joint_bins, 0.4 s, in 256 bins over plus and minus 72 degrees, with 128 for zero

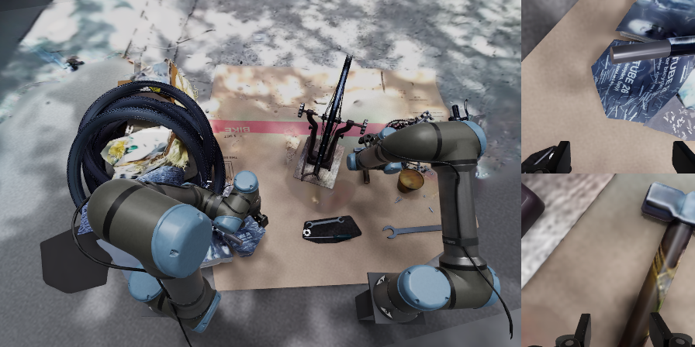R joints -85 -152 -93 -18 93 -16, 682 -445 100, 15 6 -99, 36 -93 0, 53. L joints -113 -100 -141 -28 89 -164, 283 112 321, 0 0 -100, 64 77 0, 87. Camera -152 46 1423, 50 3 -86, 3 -100 -2

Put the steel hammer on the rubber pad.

125 113 157 121 124 154 152 128 128 128 128 128 128 255
